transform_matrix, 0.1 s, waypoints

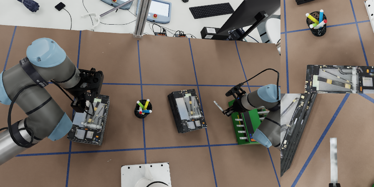R 370 -467 124, 0 -1 -100, 52 -86 1, 8. L 393 273 299, -6 -25 -97, -98 19 1, 88. Camera 149 195 980, 36 -18 -92, -7 -98 17
right matrix: 0.856 0.517 0.004 0.370 0.517 -0.856 -0.006 -0.467 0.000 0.007 -1.000 0.124; gripper: 0.008
left matrix: -0.186 -0.981 -0.060 0.393 -0.948 0.195 -0.252 0.273 0.259 0.010 -0.966 0.299; gripper: 0.088

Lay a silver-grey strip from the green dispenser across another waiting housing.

right matrix: 0.794 0.608 0.005 0.372 0.608 -0.794 -0.005 -0.454 0.001 0.007 -1.000 0.121; gripper: 0.000
left matrix: -0.171 -0.983 -0.065 0.393 -0.951 0.182 -0.252 0.274 0.259 0.019 -0.966 0.299
